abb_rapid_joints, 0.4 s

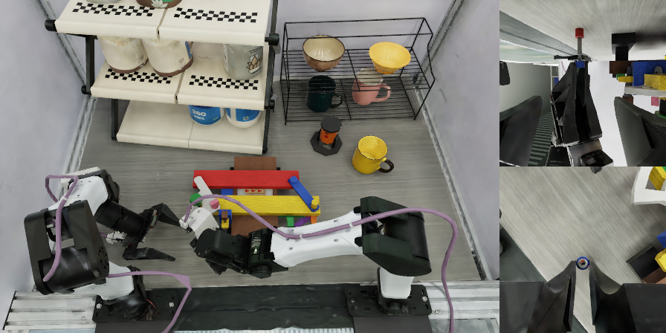R joints 81 103 62 -6 22 22, 110 127 70, 44 59 -68, 78 -62 -2, 13. L joints 16 82 40 -74 37 -50, 132 212 98, -17 -68 -71, 97 -25 1, 80. Camera -193 21 953, 53 0 -85, -2 -100 -1
T_ROB_R: MoveAbsJ [81.3,102.9,62.1,-6.3,21.8,21.8], vmax, fine, tool0;
T_ROB_R: g_MoveTo 13.4;
T_ROB_L: MoveAbsJ [15.5,82.2,39.7,-73.8,37.1,-49.9], vmax, fine, tool0;
T_ROB_L: g_MoveTo 79.7;

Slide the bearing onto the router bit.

T_ROB_R: MoveAbsJ [81.2,101.8,62.3,-9.3,21.2,21.6], vmax, fine, tool0;
T_ROB_R: g_MoveTo 0.0;
T_ROB_L: g_MoveTo 79.9;
